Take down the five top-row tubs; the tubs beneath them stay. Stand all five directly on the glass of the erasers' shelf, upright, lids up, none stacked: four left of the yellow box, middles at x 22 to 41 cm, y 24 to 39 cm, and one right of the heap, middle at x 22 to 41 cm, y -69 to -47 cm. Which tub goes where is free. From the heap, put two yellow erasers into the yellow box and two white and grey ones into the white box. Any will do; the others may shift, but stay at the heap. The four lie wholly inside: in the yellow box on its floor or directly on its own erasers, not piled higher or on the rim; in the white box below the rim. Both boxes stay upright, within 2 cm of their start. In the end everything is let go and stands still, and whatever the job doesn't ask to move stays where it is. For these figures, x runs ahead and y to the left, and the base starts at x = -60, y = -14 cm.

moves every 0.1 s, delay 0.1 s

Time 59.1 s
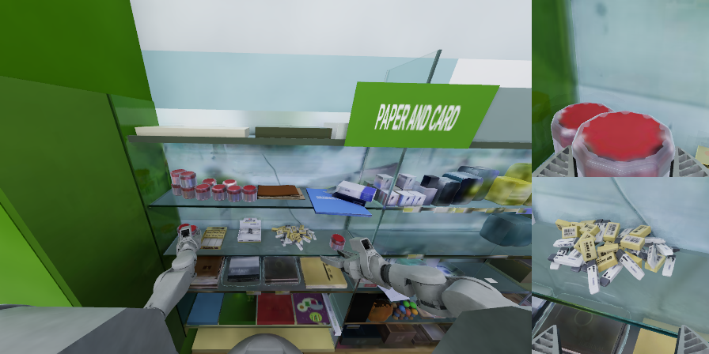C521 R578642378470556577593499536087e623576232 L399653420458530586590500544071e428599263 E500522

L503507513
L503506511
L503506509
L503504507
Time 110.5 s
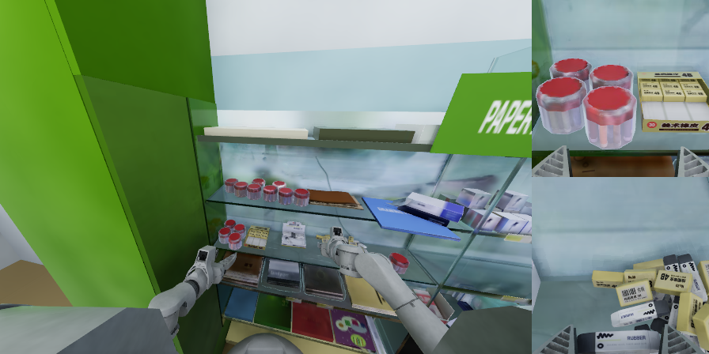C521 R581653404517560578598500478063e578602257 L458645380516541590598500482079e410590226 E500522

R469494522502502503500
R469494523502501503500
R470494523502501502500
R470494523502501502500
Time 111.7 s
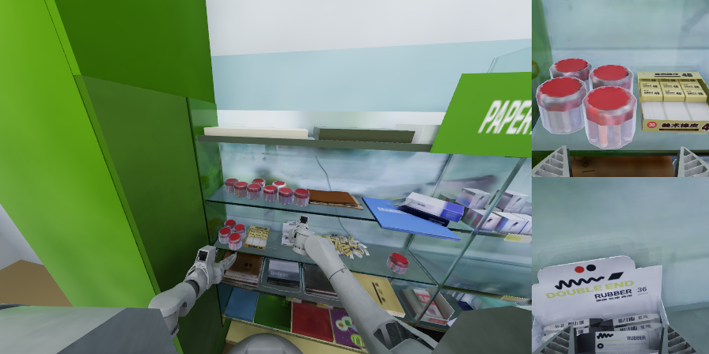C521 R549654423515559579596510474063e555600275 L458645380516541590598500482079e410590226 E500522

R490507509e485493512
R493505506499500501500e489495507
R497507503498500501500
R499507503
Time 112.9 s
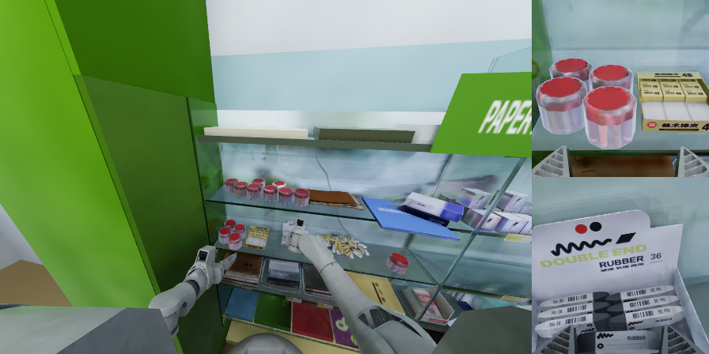C521 R547664425515565575596510472063e550597280 L458645380516541590598500482079e410590226 E500522

R499496504500500500512
R499496503501500500508
R500497502
R500497502
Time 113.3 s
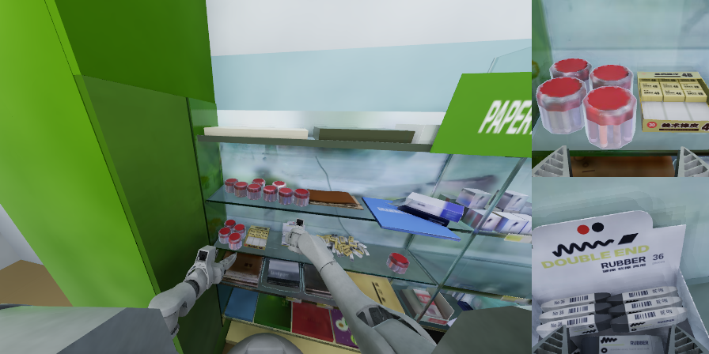C521 R546663425515565575596510472073e550597281 L458645380516541590598500482079e410590226 E500522

hold
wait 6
R500490497
R499480494502500500500
R500475485505500499500
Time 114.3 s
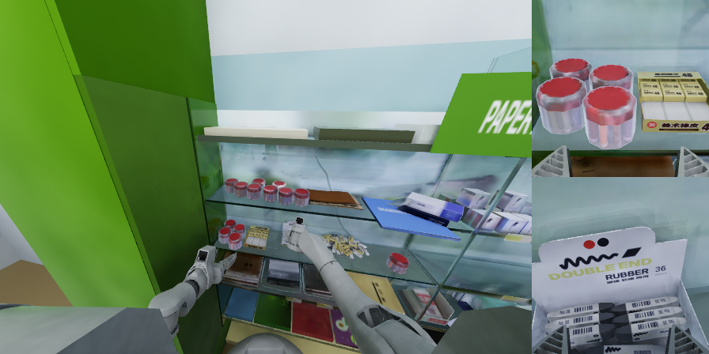C521 R546659426515563576596510473073e550597279 L458645380516541590598500482079e410590226 E500522

R501474478507500498500
R513484478505500497495
R526494482502500497495
R536500486500501497492
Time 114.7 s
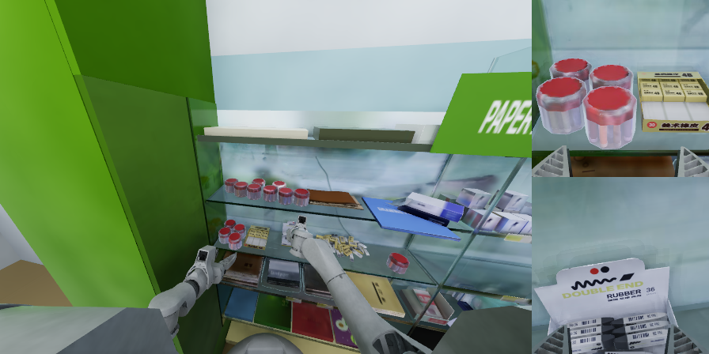C521 R548649420516556581596510474070e553601270 L458645380516541590598500482079e410590226 E500522

R536503487499501497492e511504487
R535504488499500498492e510504488
R534503487499500497492
R536502487499501497492
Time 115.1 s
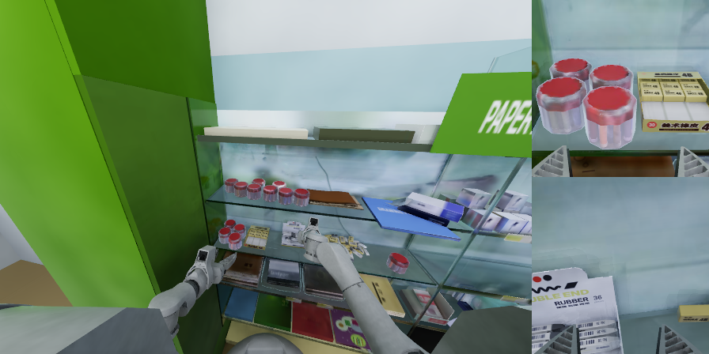C521 R562648416519555581596507473057e558603265 L458645380516541590598500482079e410590226 E500522

R537502488498501497492
R536503488498500497495
R534503488
R535503488499500498500
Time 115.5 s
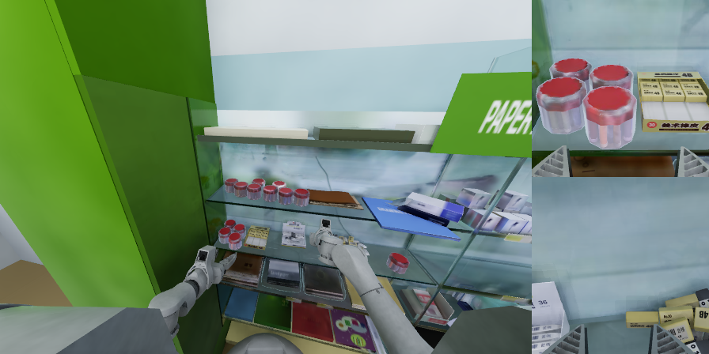C521 R576648412522555581596503472047e565603262 L458645380516541590598500482079e410590226 E500522

R535502488499501497500
R534502488498501497500
R534503488
R534502488498500498500
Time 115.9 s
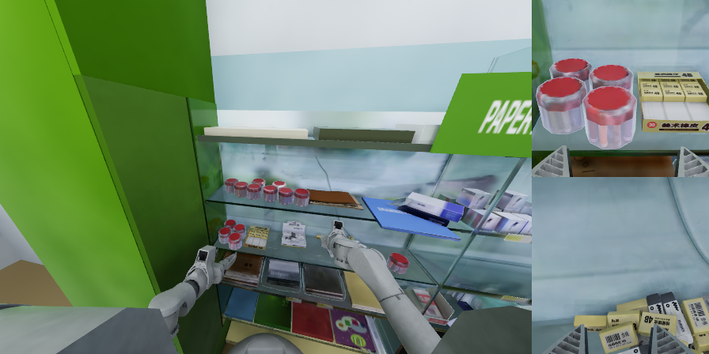C521 R590647409525554580596499471047e572603259 L458645380516541590598500482079e410590226 E500522

R534502488
R534502488499500498500
R535502488499500497500
R532502489499501498500
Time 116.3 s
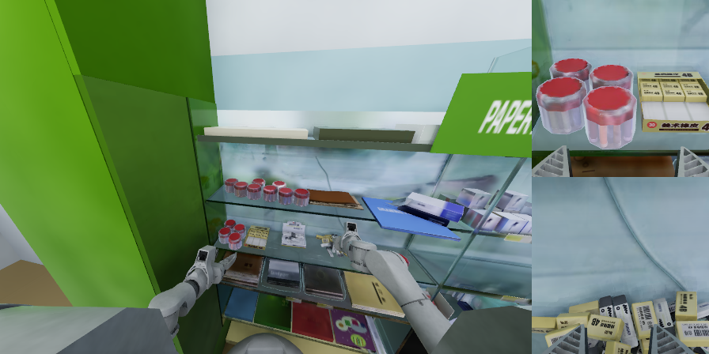C521 R606647405527554580596495471047e579602256 L458645380516541590598500482079e410590226 E500522

R527501491499501498500
R521502492
R513502495
R510503495
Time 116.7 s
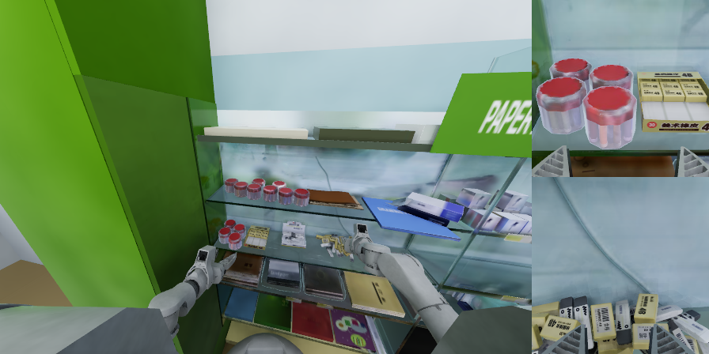C521 R614646403529554579595493470047e583601254 L458645380516541590598500482079e410590226 E500522

R511502495499500500500
R512502495
R510503496
R508504496
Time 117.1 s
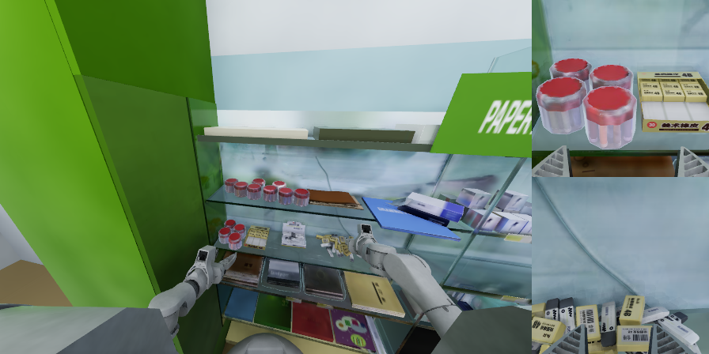C521 R617646402529554579595493470047e585601253 L458645380516541590598500482079e410590226 E500522

R507503496499501500500
R507502496
R508502496
R507503496
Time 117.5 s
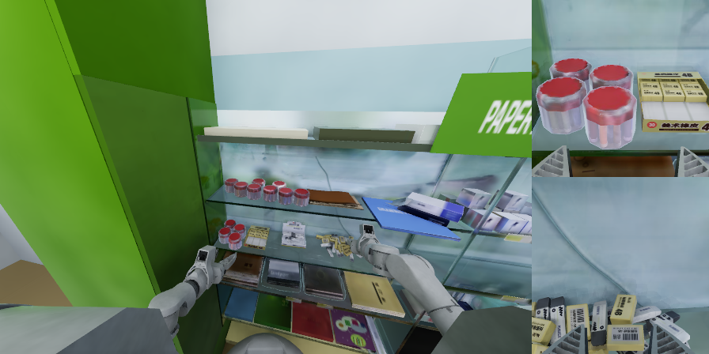C521 R620645401530554579595492470047e586601253 L458645380516541590598500482079e410590226 E500522

R503504497
R502503498
R501502498
R501502498
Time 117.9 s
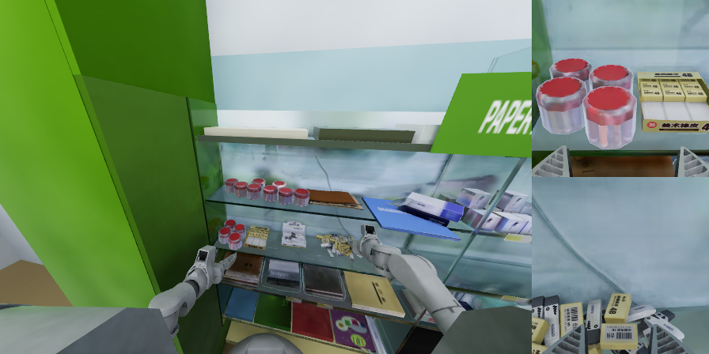C521 R621646401530554579595492470047e586601253 L458645380516541590598500482079e410590226 E500522

R501502498
R501501499
hold
hold
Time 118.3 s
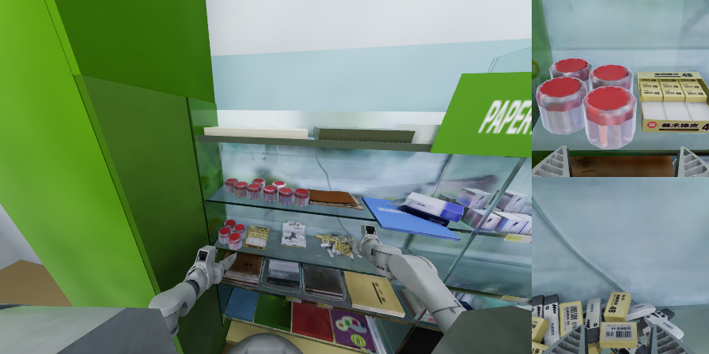C521 R621646401530554578595492469047e587600253 L458645380516541590598500482079e410590226 E500522

hold
R503508506499500499500
R505515513
R505515521499499500500
R507514524
R507511521
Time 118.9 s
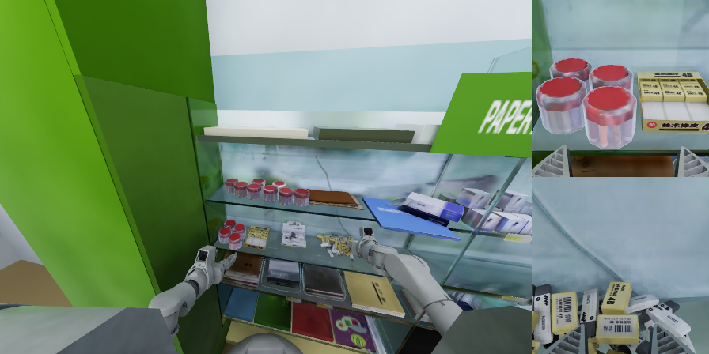C521 R623654405529557577595492470047e586600257 L458645380516541590598500482079e410590226 E500522

R505509517
R503504512
R501501509
R499498506500500499495
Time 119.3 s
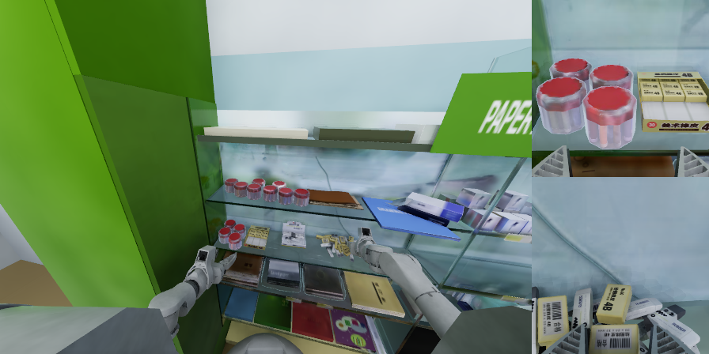C521 R625658409529557577595492470047e586599262 L458645380516541590598500482079e410590226 E500522

R499497505500500499495
R499497504501500499492
R499497504501500499492
R499496504501500499492
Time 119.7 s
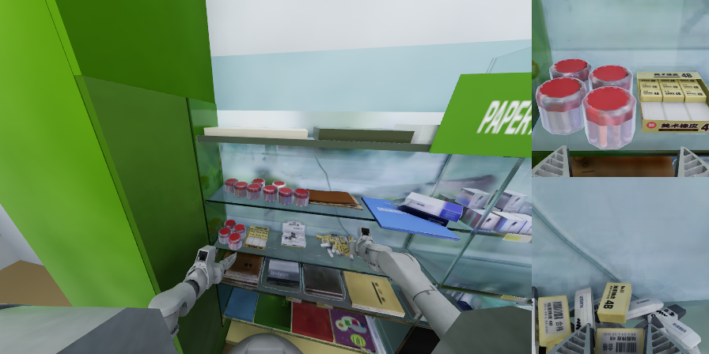C521 R625658410529557577595492469038e586599263 L458645380516541590598500482079e410590226 E500522

R498498502500499499492
R498499502500499499495
R499499502500500500495
R498493499501500500506
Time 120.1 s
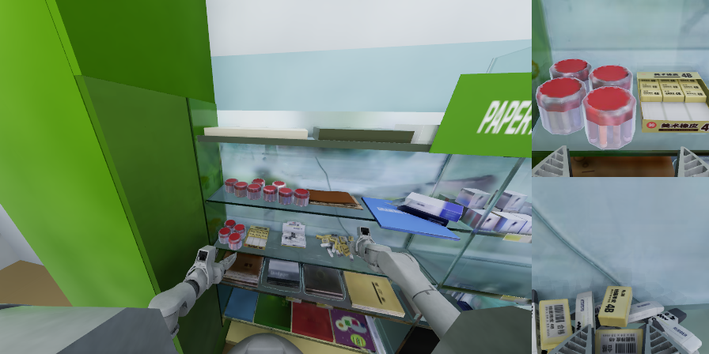C521 R625657411530556577595492470036e586599263 L458645380516541590598500482079e410590226 E500522

R498488495
R498483489
R497481486500500500500
R498489490
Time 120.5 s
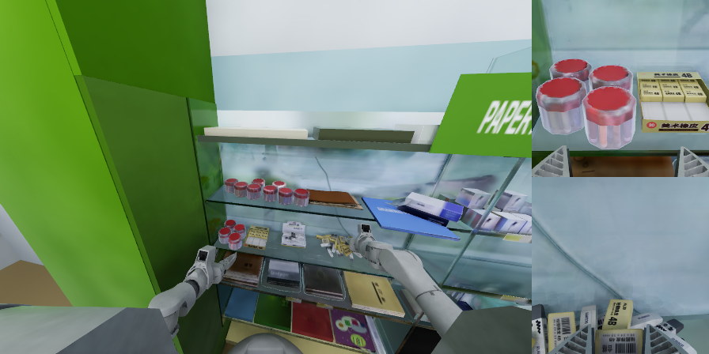C521 R624649409530555578595491470036e586600261 L458645380516541590598500482079e410590226 E500522

R499499494
R501503497
R501502497
R502502497
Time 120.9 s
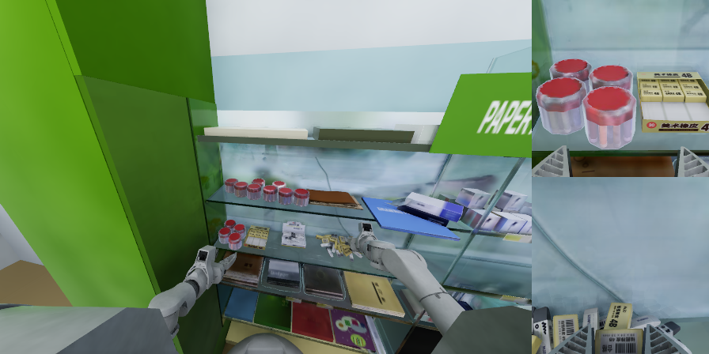C521 R623649408530554578595491470036e587600260 L458645380516541590598500482079e410590226 E500522

R502503498
R501502499
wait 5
R490501501500499500500
R480501502500498500500
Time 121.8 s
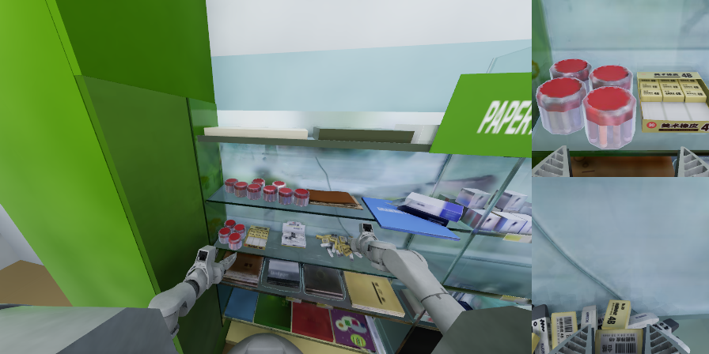C521 R623649407530555578595491470036e587600259 L458645380516541590598500482079e410590226 E500522

R467502504500496501500
R463502505500496501500
R461501506500495501500
R461500507501495500500
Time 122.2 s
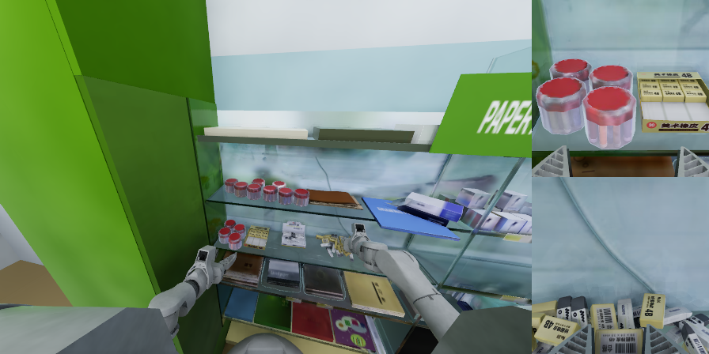C521 R612650408526556579596493474036e584601259 L458645380516541590598500482079e410590226 E500522

R463497508501496500500
R463496508501496500500
R463496509501496500500
R462497508501496500500
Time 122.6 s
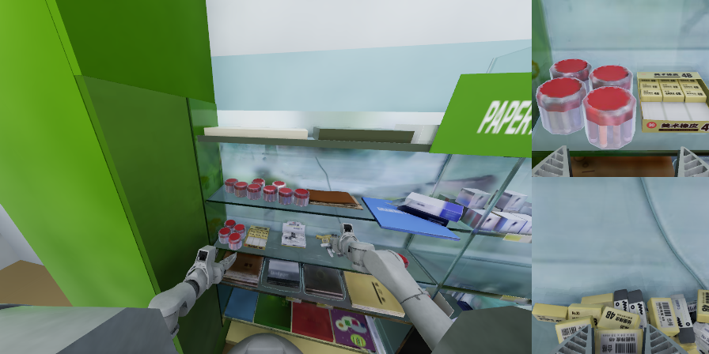C521 R598651409521556580598493480036e581602259 L458645380516541590598500482079e410590226 E500522

R462497508501495501500
R462496508501495501500
R463496509501496500500
R462496509501496500500
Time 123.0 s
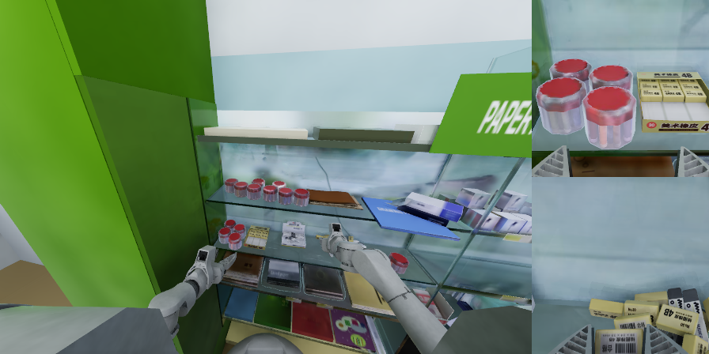C521 R582651411515556582599495486036e577602260 L458645380516541590598500482079e410590226 E500522

R463497508500496500500
R464498508500496500500
R463497508501495500500
R463497508501495500500
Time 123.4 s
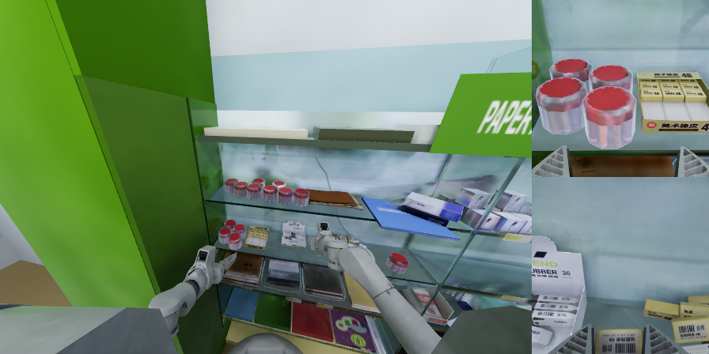C521 R569652413510557582599495491036e573603262 L458645380516541590598500482079e410590226 E500522

R463497509501496500500
R463496509501496501500
R463496509501496501500
R463496509501496500500
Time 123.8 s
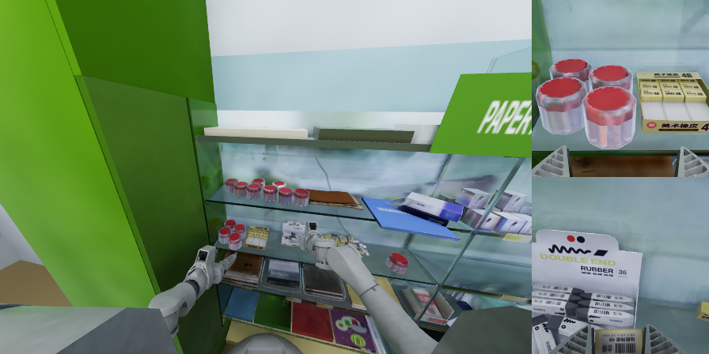C521 R553653414504557582600497497036e568603265 L458645380516541590598500482079e410590226 E500522

R462496509501496500500
R463495509501496500500
R463495509501496501500
R463495509501496501500
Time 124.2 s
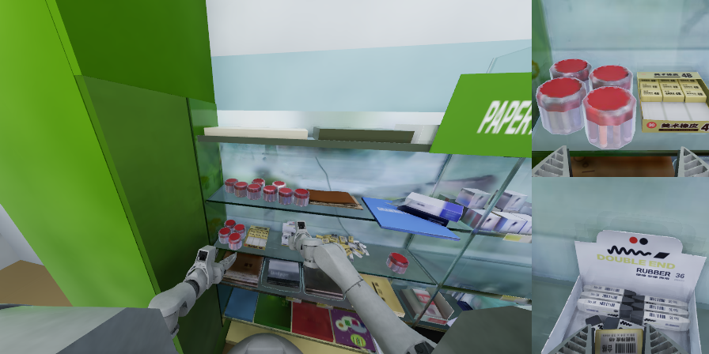C521 R541653416500557582600497502036e564603267 L458645380516541590598500482079e410590226 E500522

R463495509501496500500
R462495510501495500500
R462494510501496500500
R462494510501496501500
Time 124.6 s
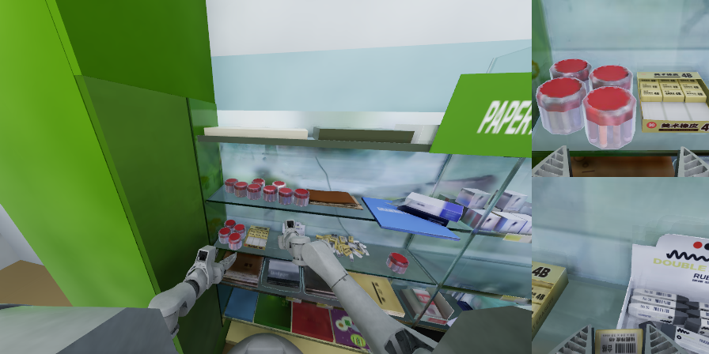C521 R527654417495558581600498508036e559601271 L458645380516541590598500482079e410590226 E500522

R461494509501496501500
R462495509502495500500
R461494509502495500500
R462494509501496501500
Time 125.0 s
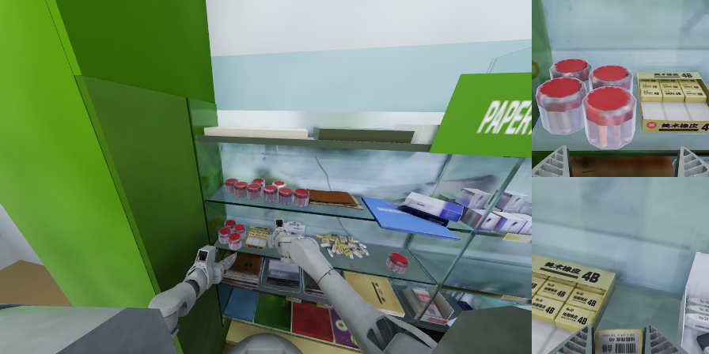C521 R513654419490558581599499513036e554600275 L458645380516541590598500482079e410590226 E500522

R461494509501496501500
R460494509501495500500
R460494509501495500500
R462493509501495501500
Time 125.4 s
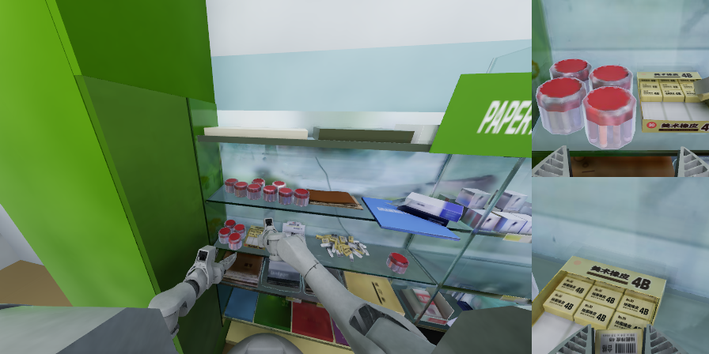C521 R499655421485559580598500519036e548597279 L458645380516541590598500482079e410590226 E500522

R475493507502497501500
R479497507500498500500e486492508
R478502506499497499500
R480500506
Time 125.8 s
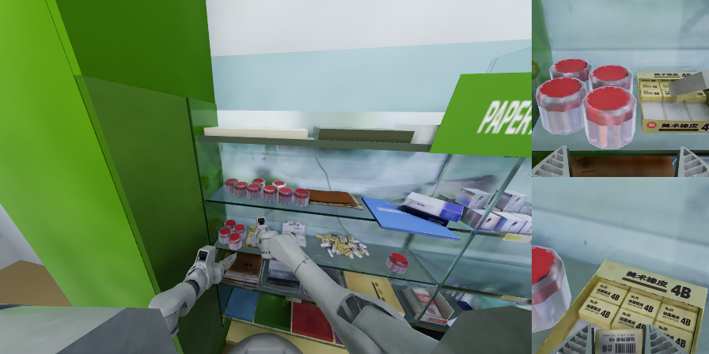C521 R489656422482559578597501522036e543594282 L458645380516541590598500482079e410590226 E500522

R490502506499499499500
R493505504497499499500
R495505504497499499500
R497504504
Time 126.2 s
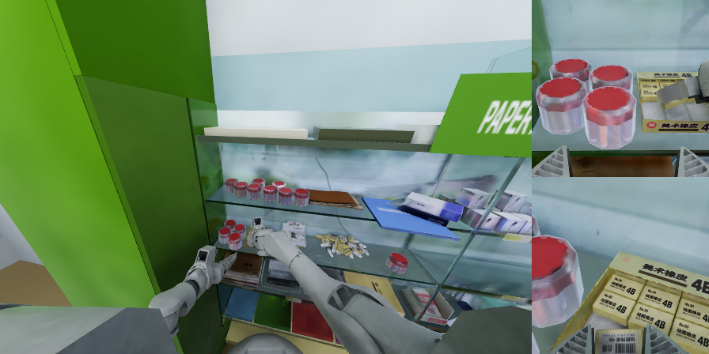C521 R486659422482563576597500524036e540592285 L458645380516541590598500482079e410590226 E500522

R497503503499499500500
R496499503
R496498504
R496501503
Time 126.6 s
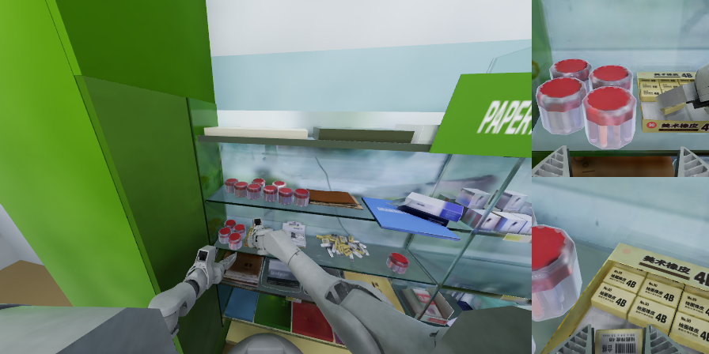C521 R486662423482564574597500524036e539590287 L458645380516541590598500482079e410590226 E500522

R497502503500500500500
R496500503
R496498503500500500514
R497498502500499500512
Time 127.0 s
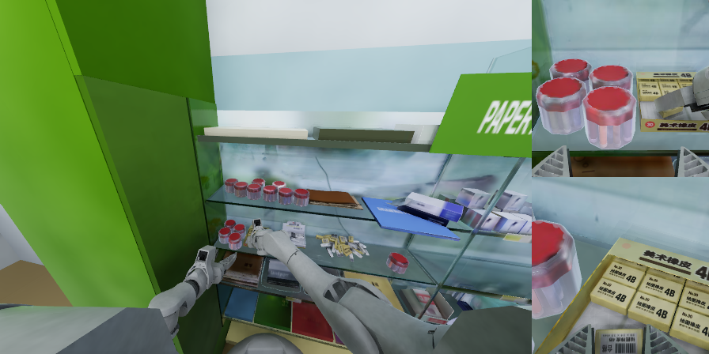C521 R486663423482565574597500524038e538590287 L458645380516541590598500482079e410590226 E500522

R498497502501499500508e503500503
R498496503
R498495504
R498497503
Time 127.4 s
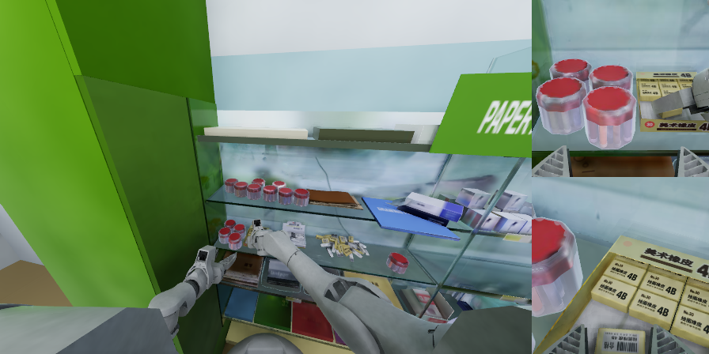C521 R486663423481565574597500524046e539590288 L458645380516541590598500482079e410590226 E500522

R498499501
hold
hold
hold
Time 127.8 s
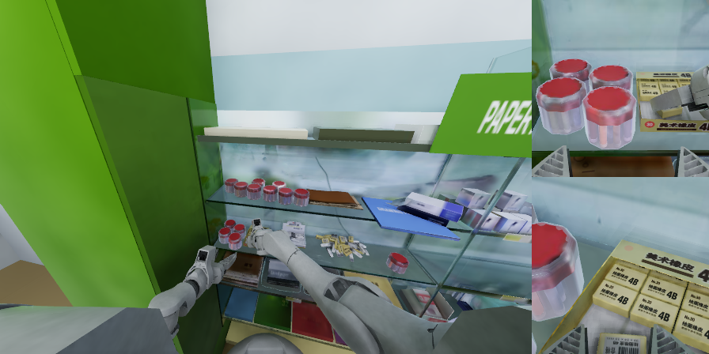C521 R485663423481564574597500524046e539590288 L458645380516541590598500482079e410590226 E500522

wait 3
R501490497
R502479494502500501500
R507474486505501502495
R514475479508501502495
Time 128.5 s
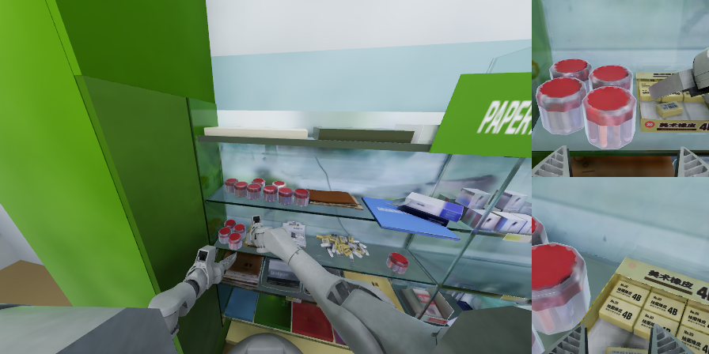C521 R485655423480561576597500525046e541592285 L458645380516541590598500482079e410590226 E500522

R525488481505502501492
R535500486502503499492
R541504492500504498493
R541504494500504499500
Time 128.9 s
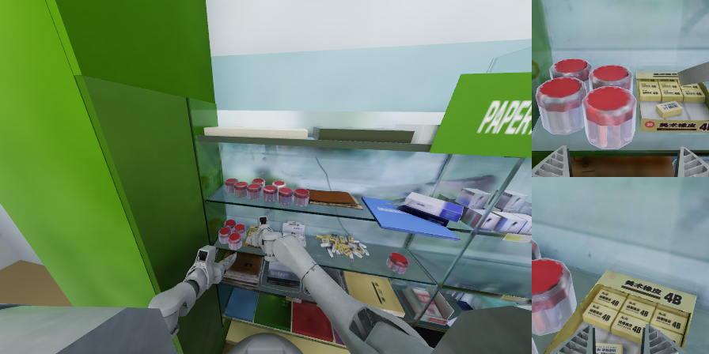C521 R496648417482555581598500522033e549599275 L458645380516541590598500482079e410590226 E500522

R540505494499504499500
R540505493499503499500
R540505493499503499500
R540505493499503499500
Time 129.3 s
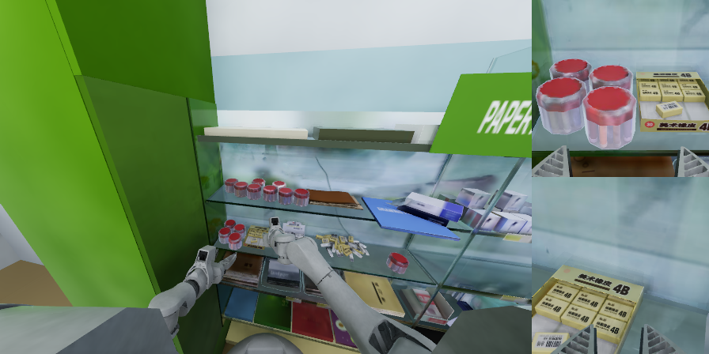C521 R511648416486555582599499517033e556601271 L458645380516541590598500482079e410590226 E500522

R539505493499503500500
R539505493500504500500
R539505493499504499500
R538504493499503499500
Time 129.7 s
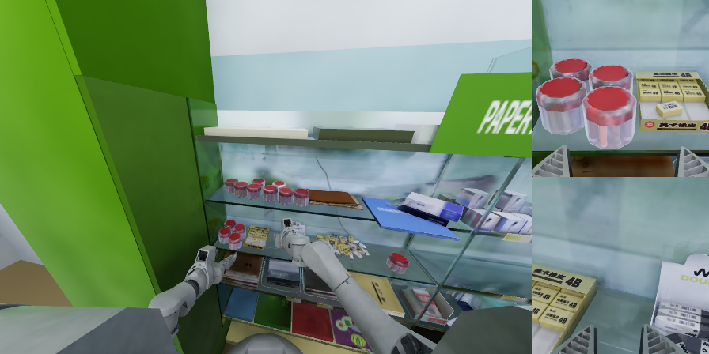C521 R523648415490555583599499513033e562602268 L458645380516541590598500482079e410590226 E500522

R539504494499503499500
R539505493499503499500
R539504493499503499500
R539504493500503499500
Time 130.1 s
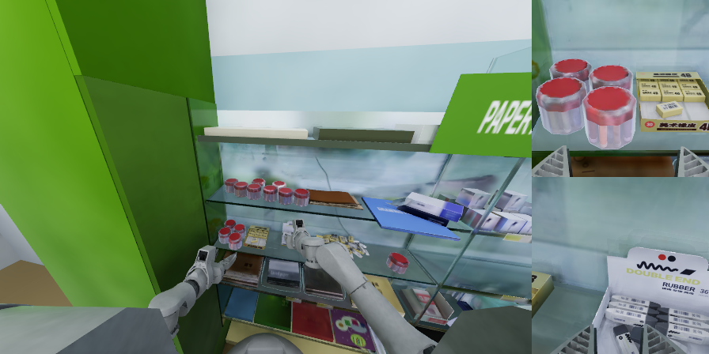C521 R538648414494555583600498509033e568603265 L458645380516541590598500482079e410590226 E500522

R539504493500504499500
R538504493499504500500
R538503494499503500500
R538503493499503499500
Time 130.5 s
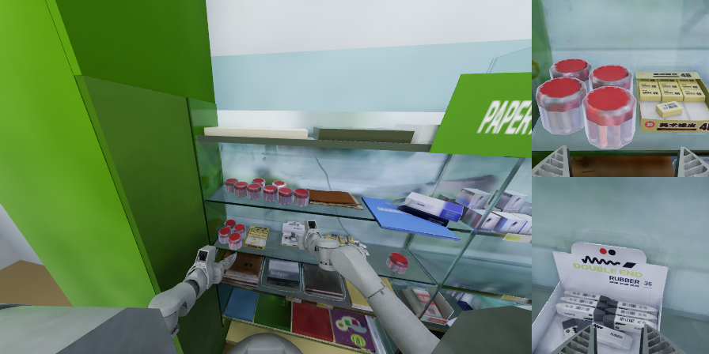C521 R553648412498555584600498504033e574603261 L458645380516541590598500482079e410590226 E500522

R538504493500503499500
R538504493500503500500
R539503493499503500500
R538502494499503499500
